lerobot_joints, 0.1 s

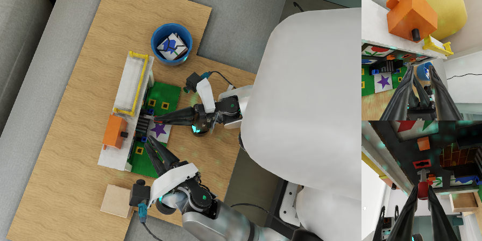R joints -12 1 27 18 102 22 4, 293 -7 121, 88 47 9, -2 22 -97, 12. L joints -7 5 -10 -31 -53 22 44, 286 62 206, 79 -54 -30, -11 -60 79, 21. Camera 202 130 955, 6 -17 -98, -94 -34 0
{"right_j1.pos": -11.6, "right_j2.pos": 0.6, "right_j3.pos": 26.9, "right_j4.pos": 17.9, "right_j5.pos": 102.3, "right_j6.pos": 21.9, "right_j7.pos": 4.2, "right_grip.pos": 29, "left_j1.pos": -7.3, "left_j2.pos": 4.8, "left_j3.pos": -10.4, "left_j4.pos": -31.3, "left_j5.pos": -52.6, "left_j6.pos": 22.1, "left_j7.pos": 44.3, "left_grip.pos": 51}

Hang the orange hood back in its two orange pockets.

{"right_j1.pos": -13.4, "right_j2.pos": 2.2, "right_j3.pos": 26.5, "right_j4.pos": 20.5, "right_j5.pos": 104.4, "right_j6.pos": 23.0, "right_j7.pos": 4.8, "right_grip.pos": 0, "left_j1.pos": -8.3, "left_j2.pos": 2.7, "left_j3.pos": -9.4, "left_j4.pos": -30.3, "left_j5.pos": -54.4, "left_j6.pos": 24.9, "left_j7.pos": 43.5, "left_grip.pos": 54}
